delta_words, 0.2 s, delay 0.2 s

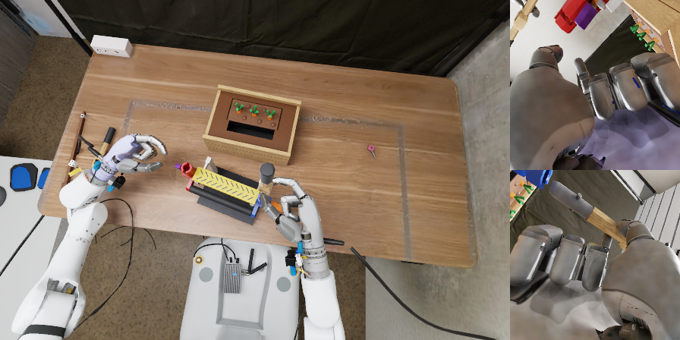R 23 557 108, -88 -2 47, -47 -8 -88, 14, tips -59 -149 227, -57 -173 229, -30 -142 132, -10 -145 128, 10 -152 121. L -243 650 210, 94 1 -33, 33 -2 94, 21, tips -54 157 214, -53 187 215, -24 158 120, -4 160 116, 15 166 107. Camera 882, 0 96 27, 100 0 0

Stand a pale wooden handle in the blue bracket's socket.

R left 3 down 1 near 3 tipnear 1 cw 1 tipleft 1 close 14r500500500l500500500 L right 0 tipaway 0 open 2t500500500i500500500r500500500
